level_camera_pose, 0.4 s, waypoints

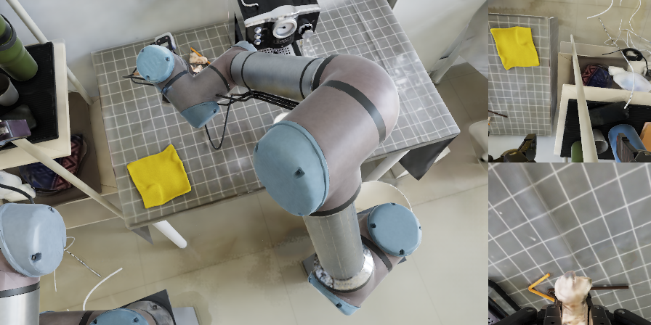R -158 906 610, 9 87 49, -98 0 17, 25. L -431 585 265, -17 88 45, -94 -1 -33, 88. Camera 1743, 0 93 36, 100 0 0
R460727402509587549402500517025 L392646316483588545406499467088

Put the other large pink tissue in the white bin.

R493710378511592537407496536000
